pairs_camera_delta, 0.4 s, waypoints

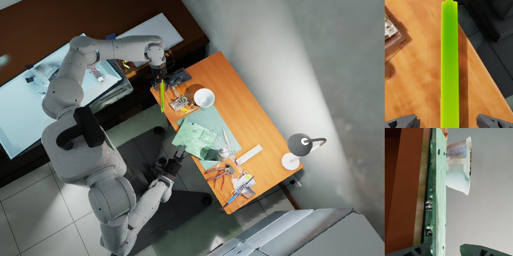R -35 98 1406, 47 -84 28, 1 -31 -95, 16. L -163 -206 1481, 2 66 75, -100 4 -1, 35. Camera 1393, 0 -30 -95

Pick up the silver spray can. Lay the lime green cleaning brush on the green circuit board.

R: position x=-10 y=+42 z=-34 rotation rx=+2.5 ry=-8.1 rz=+3.2 grip=+55 | L: position x=+0 y=+0 z=-1 rotation rx=-0.1 ry=-0.2 rz=-0.1 grip=-1
